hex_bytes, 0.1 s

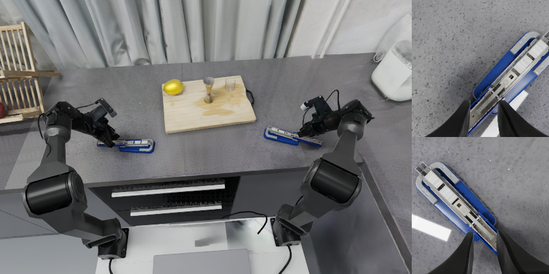R 357 694 499, -21 89 41, 89 0 46, 22. L -338 695 482, 29 90 33, 66 6 -75, 24. Camera 781, -1 83 56, 100 1 0

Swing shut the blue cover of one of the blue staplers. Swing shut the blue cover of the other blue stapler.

7D08437F780B8308F2B8C7CC7C97FB7FF847735C20
